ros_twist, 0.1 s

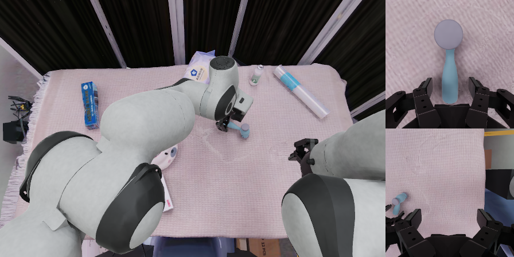R 336 -241 304, 2 0 -100, -100 -3 -2, 85. L 589 -118 30, -12 -21 -97, -88 47 1, 56. Camera 236 -7 820, 37 4 -93, 9 -100 -1

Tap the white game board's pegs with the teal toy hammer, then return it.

right_twist: {linear: {x: 0.000, y: 0.000, z: 0.000}, angular: {x: 0.00, y: 0.00, z: 0.00}}
right_gripper: {position: 0.085}
left_twist: {linear: {x: -0.002, y: -0.003, z: -0.016}, angular: {x: 0.00, y: 0.00, z: 0.00}}
left_gripper: {position: 0.056}
